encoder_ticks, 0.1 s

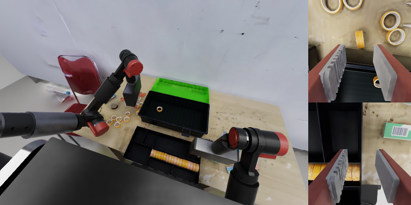R joints 116 -117 -106 -107 -25 130 8, 318 -131 83, 14 0 -99, 0 -100 0, 29. L joints -126 -97 123 -97 -18 129 -141, 483 253 108, 0 1 -100, 99 14 0, 27. Torso joints 425. Base. Head 18 52. Camera 106 18 660, 59 20 -78, 30 -95 -1
3367,722,838,829,1759,3530,2140,29,615,947,3452,949,1844,3520,446,27,425,0,0,2048,2253,2640

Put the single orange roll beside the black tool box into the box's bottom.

3367,722,838,829,1759,3530,2140,28,624,947,3452,950,1848,3508,445,28,425,0,0,2048,2253,2638
